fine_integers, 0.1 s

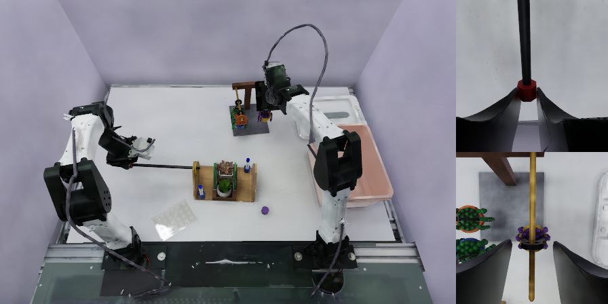R 511 -143 156, 70 8 -71, 11 -99 0, 53. L 279 340 125, -3 -34 -94, -100 6 1, 22. Camera -174 6 948, 52 0 -86, 0 -100 0
51111,-14332,15645,-28584,-1563,-11862,5294,27947,34023,12454,19638,-20776,3402,2178

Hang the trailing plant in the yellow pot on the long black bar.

51248,-14333,15581,-28568,-1665,-11891,5314,27949,34022,12455,19632,-20782,3404,0
